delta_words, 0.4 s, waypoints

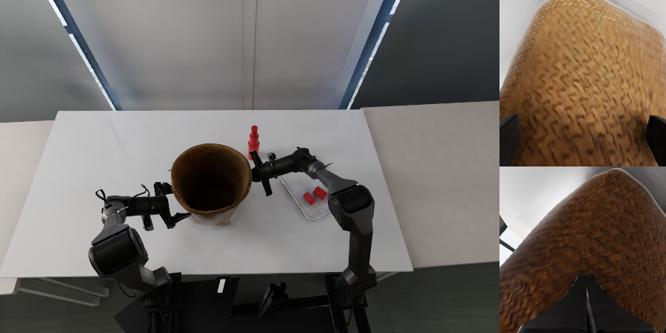R -9 931 493, -86 51 -5, 37 55 -75, 0. L -218 933 399, 71 62 34, -41 -3 91, 96. Camera 1073, 1 86 50, 100 -1 0

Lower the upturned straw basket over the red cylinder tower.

R left 14 up 80 near 21 tipaway 25 ccw 15 tipleft 8 L right 32 up 78 away 12 tipaway 30 cw 6 tipleft 2 open 1
